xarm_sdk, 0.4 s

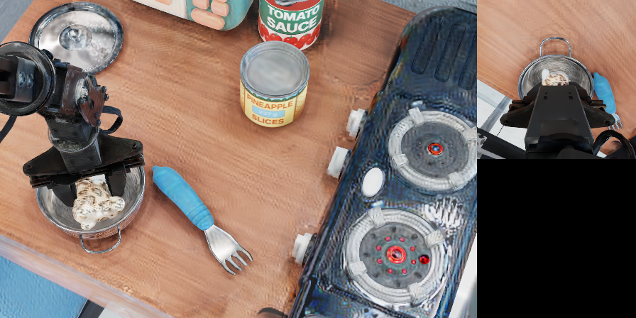R 234 88 27, 0 0 -100, 66 -75 0, 29. Camera 22 -177 666, 41 22 -88, 47 -88 0
arm.set_servo_cartesian([233.9, 88.2, 27.0, 179.8, -0.1, 41.7])
arm.set_gripper_position(475)

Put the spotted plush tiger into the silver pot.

arm.set_servo_cartesian([237.4, 85.6, 18.5, 179.3, -0.5, 41.5])
arm.set_gripper_position(803)
